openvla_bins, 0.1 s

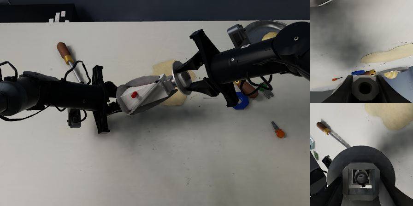R 70 -54 557, -67 13 73, 51 79 33, 39. L -74 -2 661, 75 10 66, -15 -94 32, 26. Camera 640, 0 -49 -87

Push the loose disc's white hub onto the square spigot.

126 129 130 128 128 128 0 128 128 128 128 128 128 0
